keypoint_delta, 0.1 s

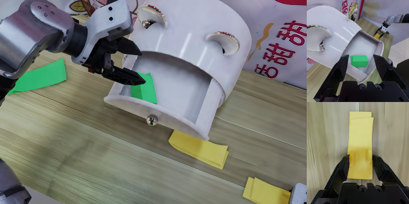R 309 698 10, -39 90 18, 40 -1 92, 50. L -24 447 232, 77 64 -4, 12 -21 -97, 59. Camera 711, 0 94 35, 100 0 0

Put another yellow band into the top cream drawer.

R496463505510497535477499458 L450544520539437497525458538
